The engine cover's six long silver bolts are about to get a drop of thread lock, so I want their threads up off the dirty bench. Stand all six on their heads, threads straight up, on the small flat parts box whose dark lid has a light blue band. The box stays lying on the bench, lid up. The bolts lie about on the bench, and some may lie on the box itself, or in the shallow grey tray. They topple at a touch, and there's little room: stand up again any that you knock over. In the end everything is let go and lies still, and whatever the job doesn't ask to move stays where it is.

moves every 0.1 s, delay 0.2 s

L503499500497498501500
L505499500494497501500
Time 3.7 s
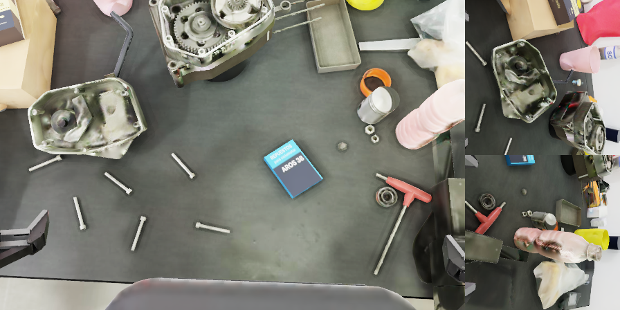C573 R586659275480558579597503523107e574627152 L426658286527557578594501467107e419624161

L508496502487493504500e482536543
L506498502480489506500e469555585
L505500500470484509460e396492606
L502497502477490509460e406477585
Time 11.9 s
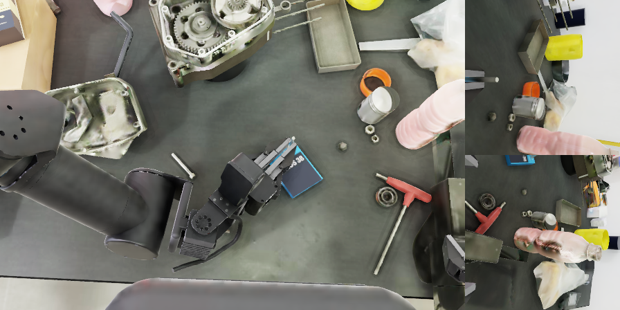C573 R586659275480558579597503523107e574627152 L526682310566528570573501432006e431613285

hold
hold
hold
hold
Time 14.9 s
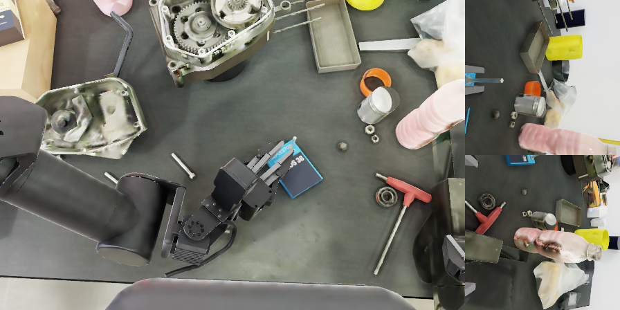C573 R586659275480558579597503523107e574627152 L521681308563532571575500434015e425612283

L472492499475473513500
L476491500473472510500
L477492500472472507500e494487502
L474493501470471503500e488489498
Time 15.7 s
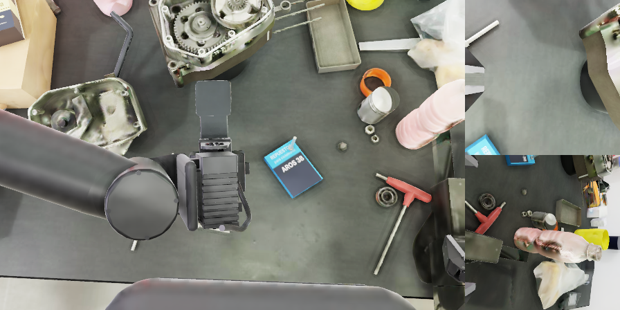C573 R586659275480558579597503523107e574627152 L493681304495596529599500514015e415599284

L475501504470466486500e467507479
L476504504475471485500e469512476
L478506504480475486500
L483511501487484491500
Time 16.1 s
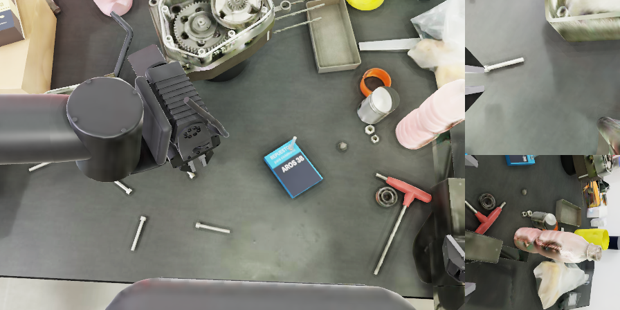C573 R586659275480558579597503523107e574627152 L485681303507599490585499552015e406601278

L489514500494491496500
L496509498497497498500
L498503499e498509494
Le499506496
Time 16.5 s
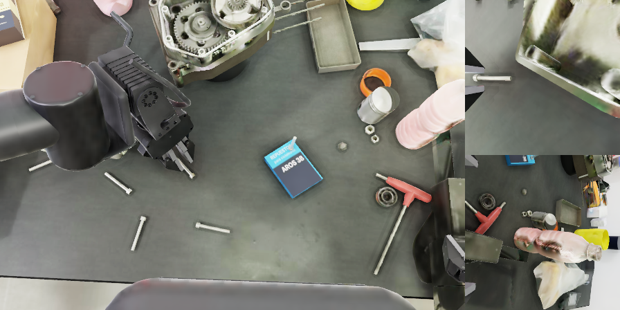C573 R586659275480558579597503523107e574627152 L480685304521595478574500568015e400607271

hold
L498501500
L498500501
hold
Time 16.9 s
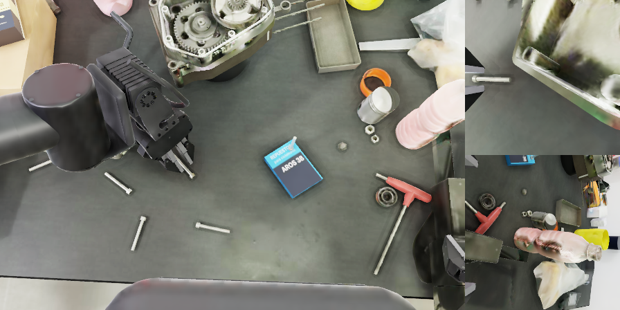C573 R586659275480558579597503523107e574627152 L480685304522595477573500568015e399609270

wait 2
L500503500
L500506500
L501511500500501500500
L502514499e505518494
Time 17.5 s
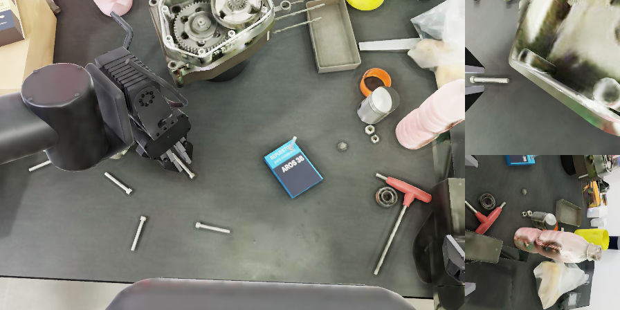C573 R586659275480558579597503523107e574627152 L479686304521595477573500568015e399609270

L502513498e504520493
L504511496
L503507497
L503503499
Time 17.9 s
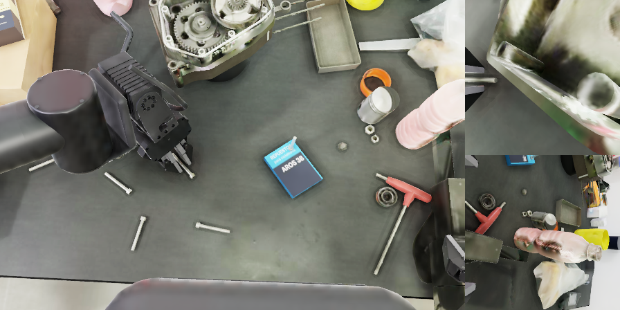C573 R586659275480558579597503523107e574627152 L479691304521595477574500568015e400614268

L502502499500501500486
L502502499500501500486e502510495
L502500499500500500493e501511494
L503500497500500499495
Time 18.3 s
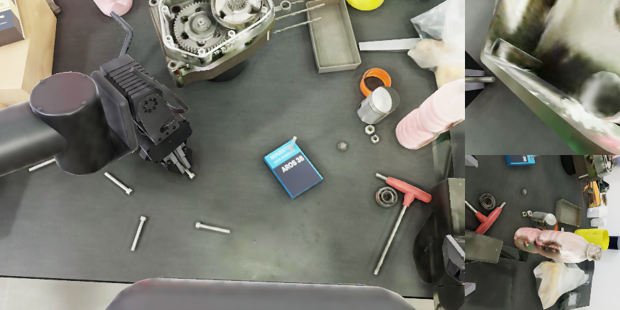C573 R586659275480558579597503523107e574627152 L479691304520595477574500567007e401615268

L501496498500500500495
L500492499500500500495
L500491501
L500492502
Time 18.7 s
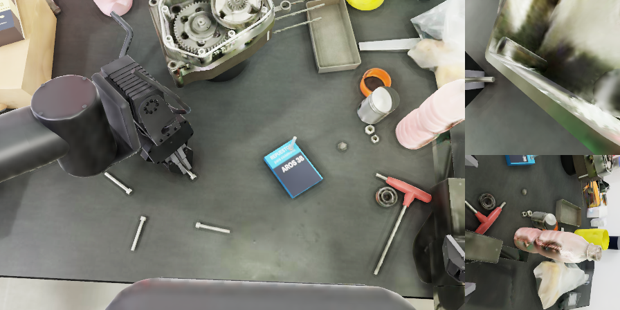C573 R586659275480558579597503523107e574627152 L480690304521595477574500567006e401617267

L500495501
L499497501
L499498501
L499498501
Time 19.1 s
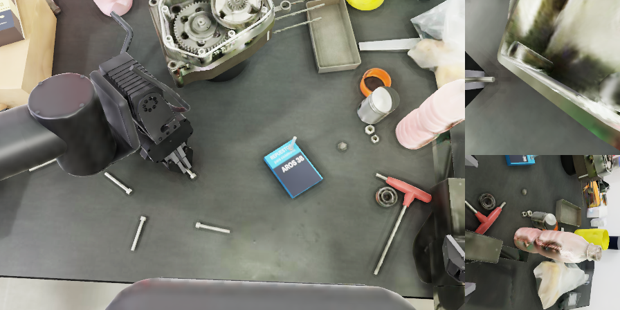C573 R586659275480558579597503523107e574627152 L480689304521595477574500567006e401616267

L500498501
L500498501
hold
hold
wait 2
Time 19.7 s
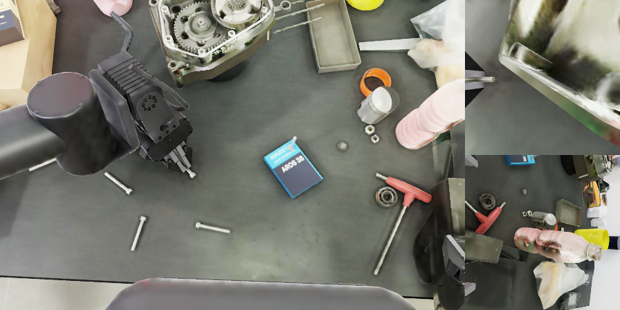C573 R586659275480558579597503523107e574627152 L480688304521595477574500567006e400616267

hold
L501493500
L501487500
L510477498502509501495
L519470496503516502495
L530476494510527504495
L532486494516534507495
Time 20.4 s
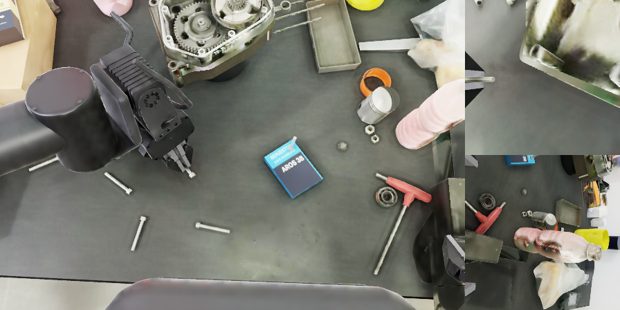C573 R586659275480558579597503523107e574627152 L482682303517596476579501562006e402615269

L532493491520534507495
L530495492522531506495e523477525
L527497491522529504495e519472523
L524496495525529502495
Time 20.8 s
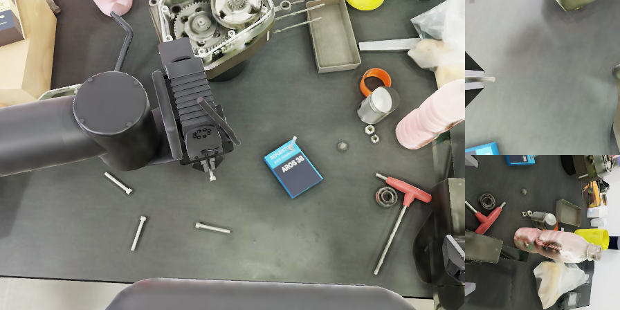C573 R586659275480558579597503523107e574627152 L493677301502600496597499523006e410612276

L523498494524528499495
L523500491521527498495e510486509
L521500492520526496495e506485508
L519498495521526494495
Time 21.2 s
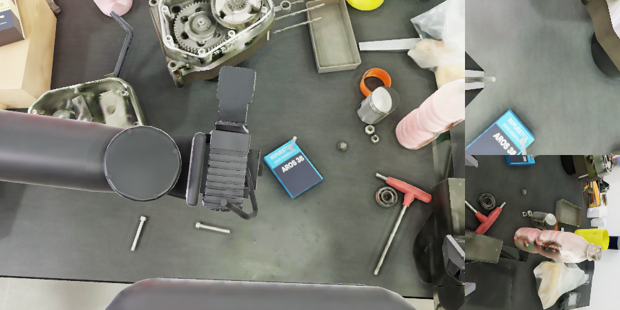C573 R586659275480558579597503523107e574627152 L505677298508594532598499479006e415605282

L517501494519524493495
L514503495517522492495
L514503496517519490495
L513504497517516488495
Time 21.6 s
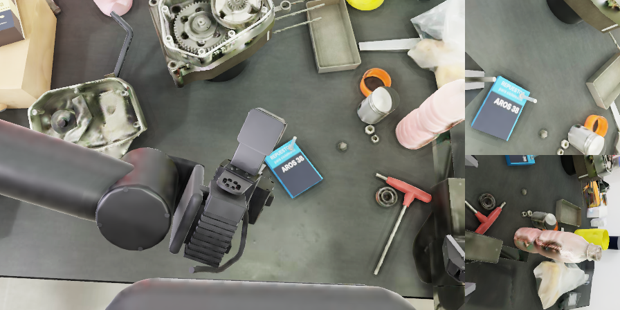C573 R586659275480558579597503523107e574627152 L514675298534578552584499446006e415604282

L513507497516511487495
L512509500516506486495
L514511503516502485495
L515513504515500485495
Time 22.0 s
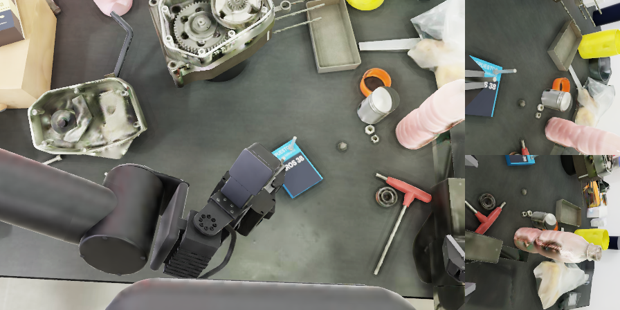C573 R586659275480558579597503523107e574627152 L521674299558552562573501431006e413610278

L518516505511500489495
L518518508507500492495
L515514509504500496495
L510514507
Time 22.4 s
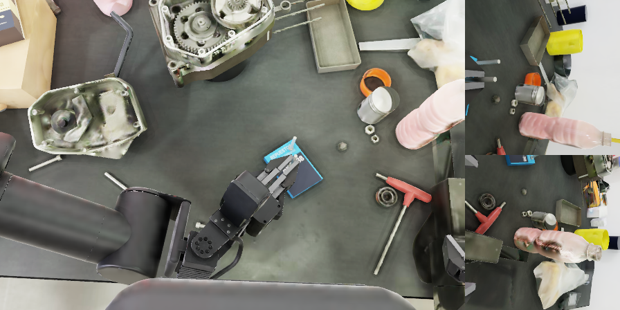C573 R586659275480558579597503523107e574627152 L528677302566529570573500432006e417621274

L507509504
L504507502
L502504501
L501503500
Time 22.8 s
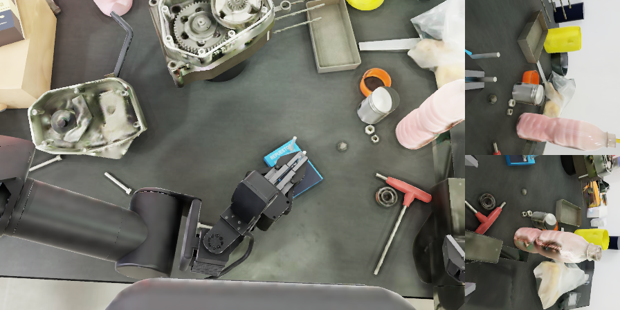C573 R586659275480558579597503523107e574627152 L530681304566527570573501432006e421625274

hold
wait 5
L500501500499500500514
L500501500499500500509
L499500500500500500506
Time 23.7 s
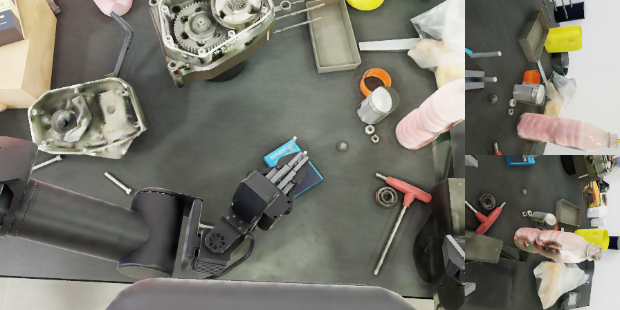C573 R586659275480558579597503523107e574627152 L531682304566528570573500432008e421626274

hold
L499499500
L498498499
L491495496
L485491494
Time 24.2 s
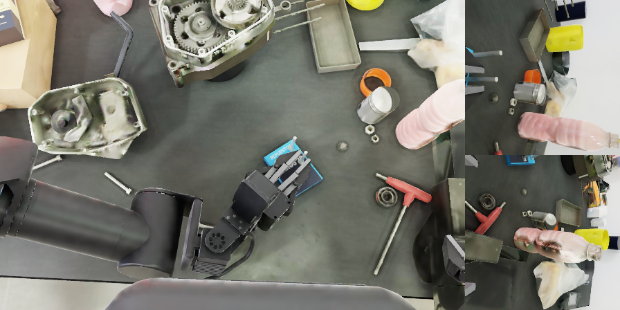C573 R586659275480558579597503523107e574627152 L530682304566528570573500432014e420625273

L466491493496493504500
L450492493491486508500
L449494493484479510500
L454495496480474511500
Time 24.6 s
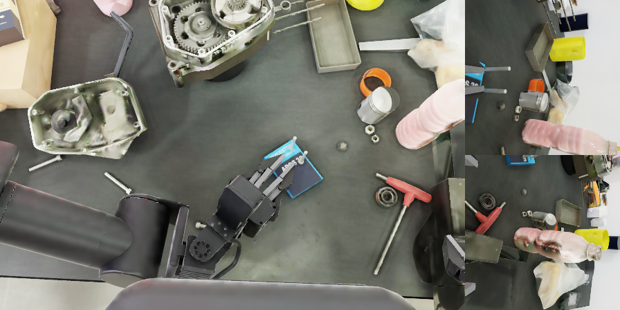C573 R586659275480558579597503523107e574627152 L518680301556536574579500439014e414622273

L460493496478473509500
L461494498478472508500e493499496
L459496498477471505500e490499494
L459498497475470501500
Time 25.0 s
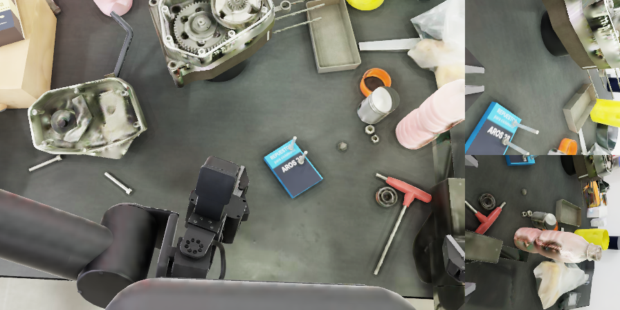C573 R586659275480558579597503523107e574627152 L498680299517567572597501476014e408618272

L456498498474469498500
L456495501475469497500e484469506
L455495502476468494500e475471495
L457495503476467491500
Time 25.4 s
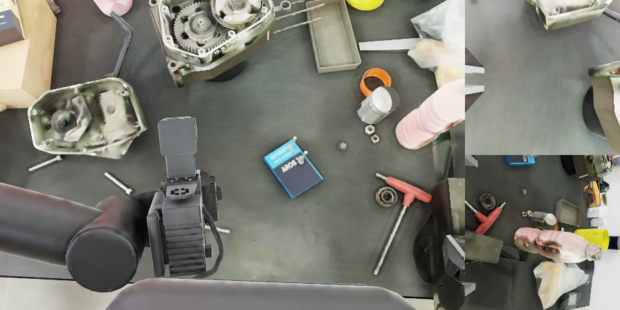C573 R586659275480558579597503523107e574627152 L480682295491591541598501520014e402613270

L458497503477465487500
L460498504478464484500
L462504502482469484500e466483466
L465506503487474486500e472485467
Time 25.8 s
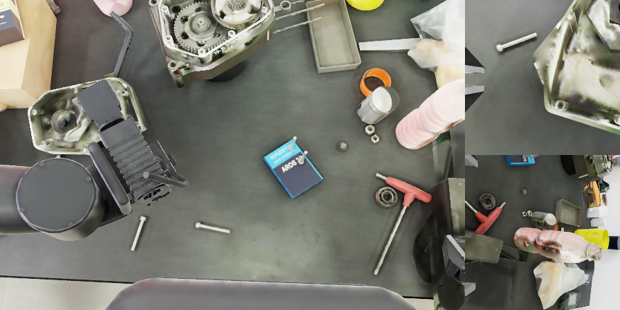C573 R586659275480558579597503523107e574627152 L467681294496600506582500558014e392605265

L474508502493484492500
L483510503497492497500
L494507499498498499500
L497502501
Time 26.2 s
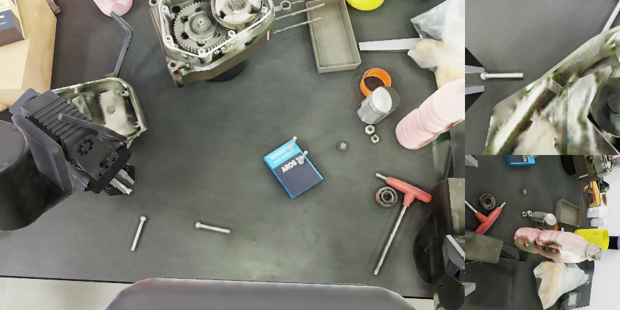C573 R586659275480558579597503523107e574627152 L455685294514599490560500580014e383601254

hold
hold
L497502501
L496504502
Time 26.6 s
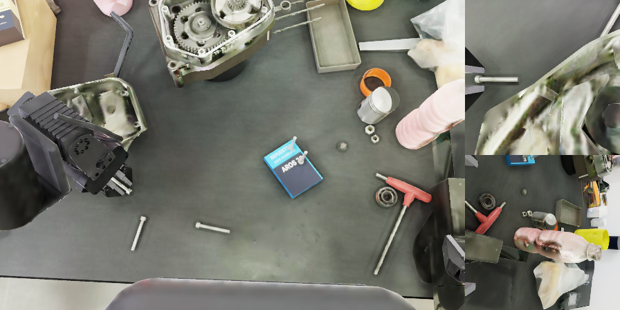C573 R586659275480558579597503523107e574627152 L455686294514599490560500580014e382601253

L495509503
L495514503
L497513501e501510496
L499511499e501511495
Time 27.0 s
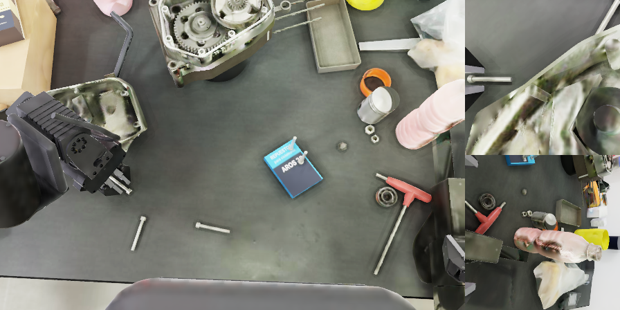C573 R586659275480558579597503523107e574627152 L453689296514599490559500580014e382602253

L501507498
L501504498
L502501501501500500486
L502501501501500500486
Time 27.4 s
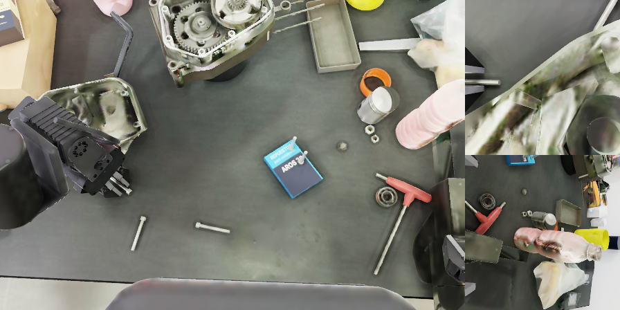C573 R586659275480558579597503523107e574627152 L452691295514598489559500580014e383604252

L501500499500500500493
L501499500500500500493e500507495
L501495500500500500493e499506494
L502493498
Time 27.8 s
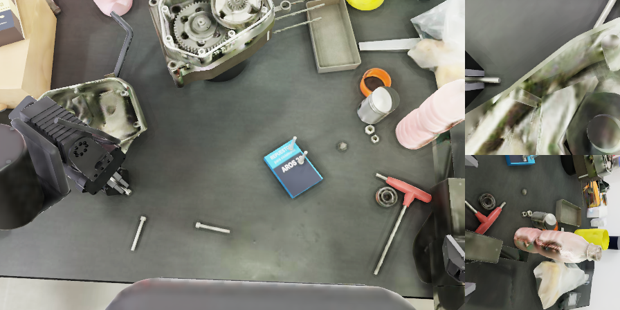C573 R586659275480558579597503523107e574627152 L452691296513599490559500580008e383605252

L501492499
L499493500
L499495501
L499497501
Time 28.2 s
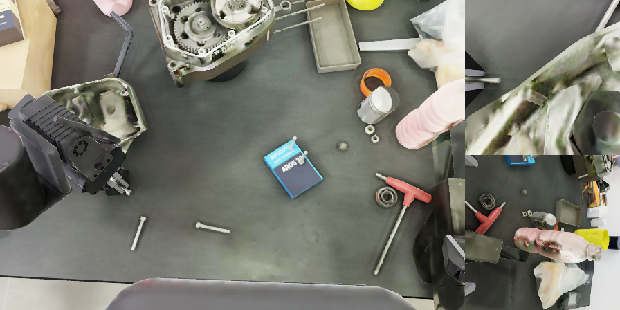C573 R586659275480558579597503523107e574627152 L453689295514599490560500580008e383606251

L499498501
L499498501
hold
hold
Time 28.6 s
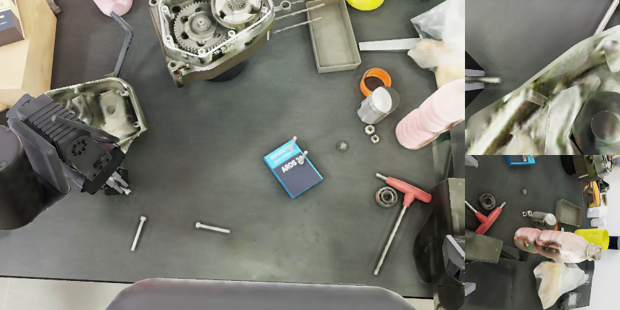C573 R586659275480558579597503523107e574627152 L453689295514599490560500580008e382606250

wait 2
L501494500
L502488500
L514479500501508500493
L526474499502515501493
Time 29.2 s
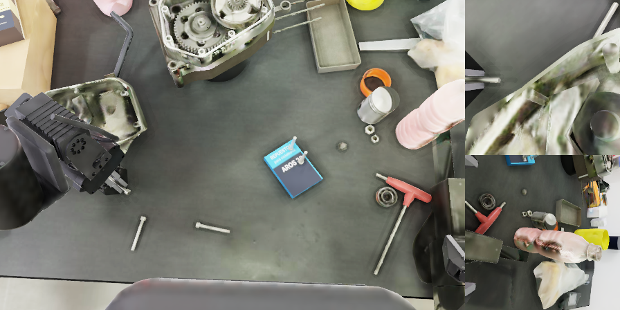C573 R586659275480558579597503523107e574627152 L453687295514599490559500580008e383605251

L541479499507527504493
L548486498511536507493
L550494495513537508493
L547497496516535507493
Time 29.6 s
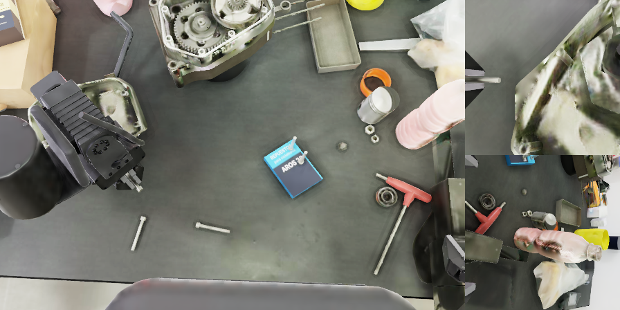C573 R586659275480558579597503523107e574627152 L465678294503600495583500556008e388606259

L543499494518533505493e529493533
L541500494519531504493e528487532
L536499497521530503494
L537500496520530501493
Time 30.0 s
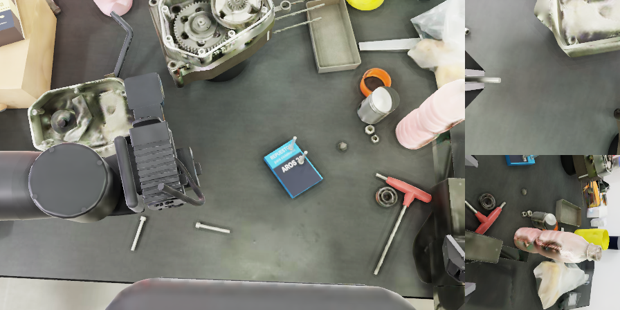C573 R586659275480558579597503523107e574627152 L482678294498598521599499513008e399608270

L534501494518529499493
L533501494517528497493e513492512
L529502495516527495494e508491509
L527501496516527494493
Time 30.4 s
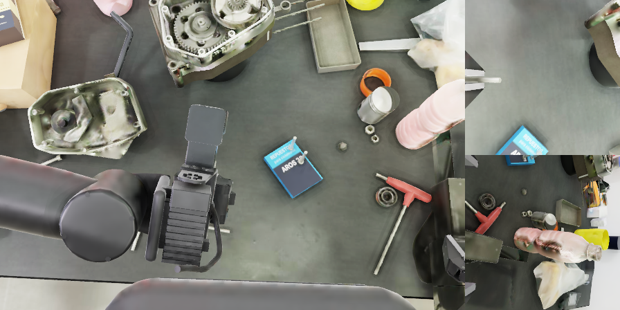C573 R586659275480558579597503523107e574627152 L495677294511589544597499477008e405606276

L524502496515525493494
L523503496514523493493
L520505499513521491493
L520505500513519490494
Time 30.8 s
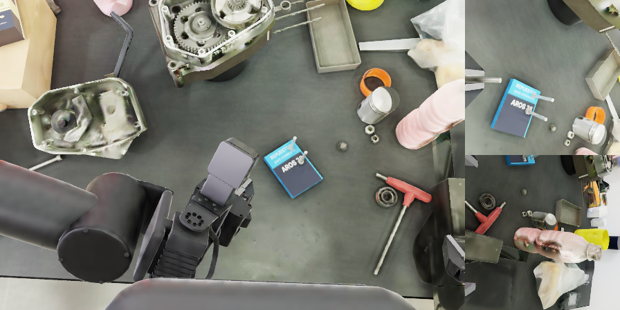C573 R586659275480558579597503523107e574627152 L507676292539574554582499443008e406605277

L518506500512515488494
L520506499512513486494
L519509500512507485494
L521510500512504484494
